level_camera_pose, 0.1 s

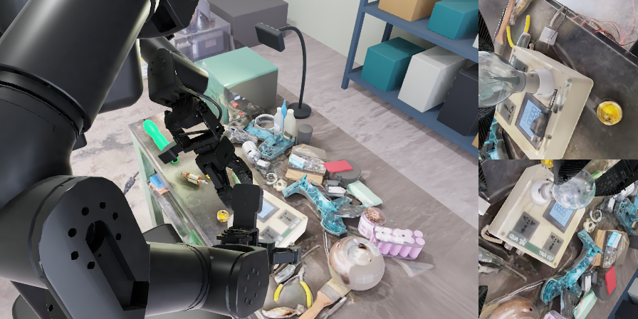R 66 686 463, 29 72 63, 96 -17 -24, 95. L 25 681 585, 53 81 -24, 31 8 95, 59. Camera 824, 0 68 73, 100 -1 0
R517671366529572563596483476095 L506670396553581476531508595059

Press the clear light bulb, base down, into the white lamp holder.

L506672396553581476531508595042
